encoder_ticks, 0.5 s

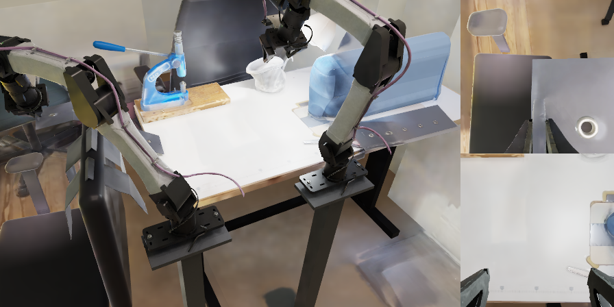R joints 15 76 90 -80 6 14, 275 -175 297, 43 0 -90, -1 -100 -1, 72. L joints 39 128 130 -72 19 43, 425 505 195, 45 -6 -89, -12 -99 1, 9. Camera -612 381 802, 69 -32 -65, -41 -91 0
2222,2914,3075,1143,2122,2212,72,2495,3508,3522,1227,2267,2532,9

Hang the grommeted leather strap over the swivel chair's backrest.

2222,2914,3075,1143,2122,2212,72,2538,3594,3487,1351,2309,2586,0
